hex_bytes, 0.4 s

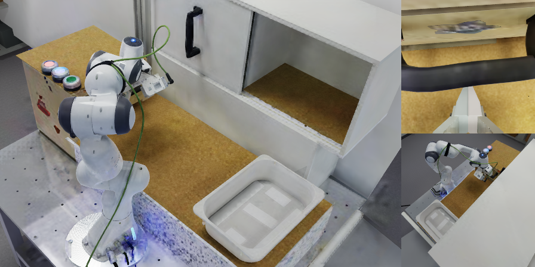R -264 1148 1527, -16 97 20, 74 -2 67, 0. Camera 1294, 3 65 76, 100 -5 0

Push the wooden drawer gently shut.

7E88027E37FB7FF7F5FFF
